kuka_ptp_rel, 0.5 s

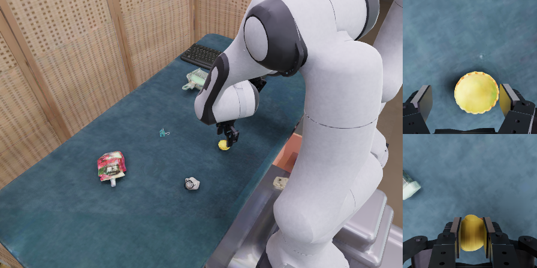R joints 5 -1 3 -158 2 158 2, 388 -200 88, 0 1 -100, -66 -75 -1, 19. L joints -20 15 -12 -147 10 161 33, 373 -2 46, 0 -1 -100, -88 48 -1, 61. Camera 36 654 864, 38 -56 -74, -83 -56 0

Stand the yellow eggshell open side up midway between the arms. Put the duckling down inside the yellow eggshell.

R: PTP_REL {A1 2.25, A2 -2.37, A3 2.27, A4 0.45, A5 0.69, A6 -2.82, A7 3.89}
R: GRIP(0.4)
L: PTP_REL {A1 3.80, A2 -0.32, A3 1.13, A4 7.18, A5 -1.60, A6 -7.26, A7 10.90}
L: GRIP(48.0)
